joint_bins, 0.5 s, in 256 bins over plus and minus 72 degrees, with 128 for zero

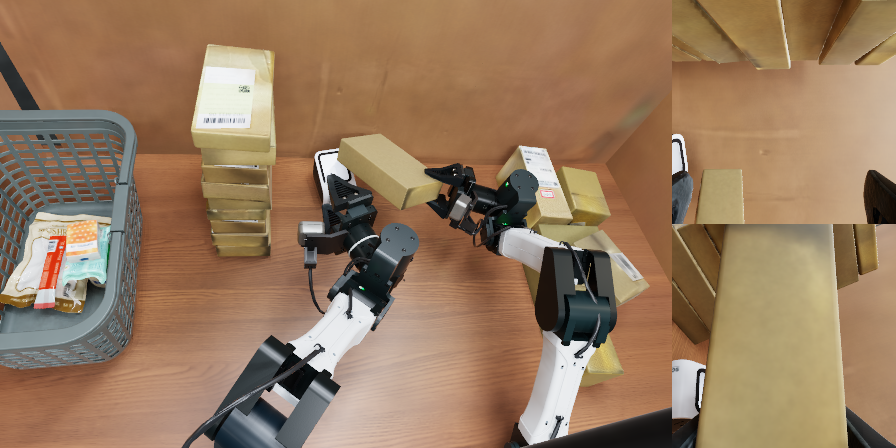R joints -5 131 84 54 -77 -61, 524 -130 206, 30 95 4, 35 -15 92, 52. L joints -39 100 62 32 -63 -92, 440 78 278, 92 39 -4, 4 0 100, 80. Camera -17 198 921, 52 -16 -84, -9 -99 13

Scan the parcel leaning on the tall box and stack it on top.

139 170 189 111 122 97 28 130 181 134 204 148 153 211
